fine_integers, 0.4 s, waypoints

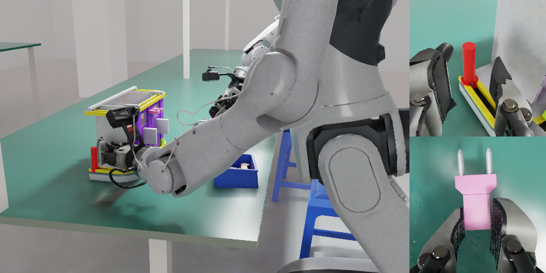R 321 -278 73, 45 51 -73, 57 -79 -20, 22. L 485 176 98, 87 -49 0, -49 -87 1, 30. Camera -28 1159 452, 25 -92 -29, -97 -26 0
32088,-27811,7324,-25060,-7072,-8574,2166,48526,17592,9768,19342,-4916,19319,2957

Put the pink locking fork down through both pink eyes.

34654,-21981,12744,-20508,-4622,-7322,0,48524,17572,9772,19353,-4916,19317,2996
